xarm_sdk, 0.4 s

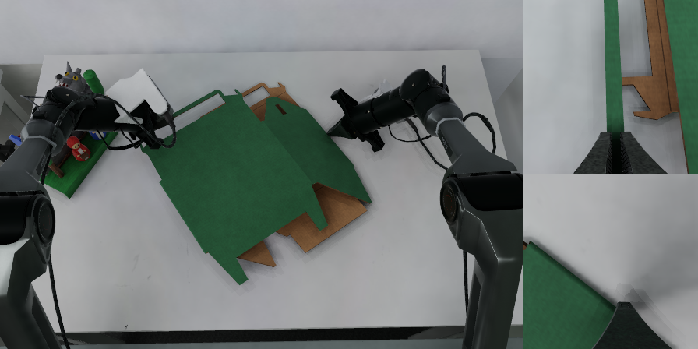R 484 -136 17, 14 59 -80, -52 -64 -56, 0. L 483 198 69, 39 -55 -74, -83 -56 -1, 9. Camera 4 -3 850, 42 1 -91, 0 -100 -1
right.set_servo_cartesian([484.4, -135.6, 17.1, -144.6, 12.7, -30.4])
right.set_gripper_position(0)
left.set_servo_cartesian([483.3, 198.0, 68.8, -179.0, -42.3, -56.3])
left.set_gripper_position(81)

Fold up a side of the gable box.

right.set_servo_cartesian([482.9, -136.1, 15.9, -145.1, 13.1, -30.3])
left.set_servo_cartesian([497.3, 177.5, 97.9, -179.4, -42.6, -55.0])
left.set_gripper_position(0)
